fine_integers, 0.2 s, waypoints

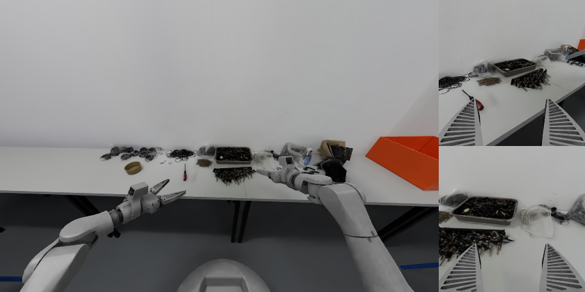R 597 -268 152, 83 12 -55, 14 -99 0, 119. L 475 252 152, 78 -54 -31, -57 -82 1, 119. Base. Camera 50 25 671, 84 0 -54, 0 -100 0
59742,-26807,15247,-26989,-1901,-14648,11884,47457,25223,15247,21879,-6778,15852,11920,0,0,0

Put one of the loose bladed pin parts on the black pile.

59746,-26824,15253,-26981,-1883,-14656,11884,47460,25224,15238,21881,-6779,15852,11920,905,357,0
